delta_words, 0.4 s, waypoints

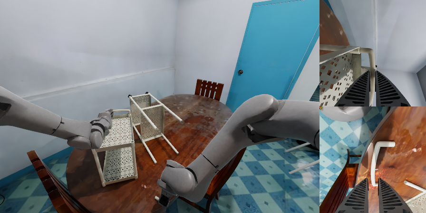R 81 669 433, 12 85 51, -89 -14 44, 27. L -311 413 735, -8 15 99, -8 -99 14, 14. Base. Camera 729, 1 45 89, 100 -1 0

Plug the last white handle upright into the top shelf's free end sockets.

R right 0 open 1 L left 1 up 2 near 1 tipaway 0 close 14
